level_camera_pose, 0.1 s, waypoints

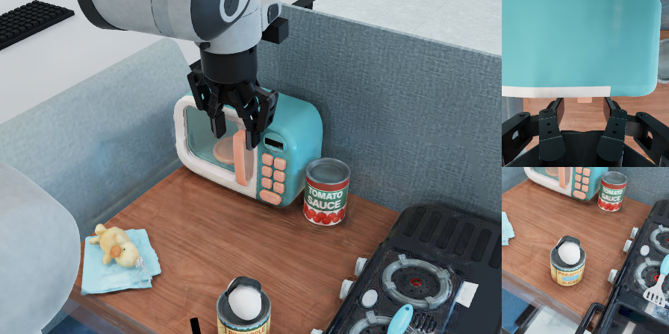R -22 478 722, 5 100 8, 84 0 -54, 48. Camera 613, 0 60 80, 100 0 0
R494620431505600508584500446048

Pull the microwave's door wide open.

R495622431505600508584500446048
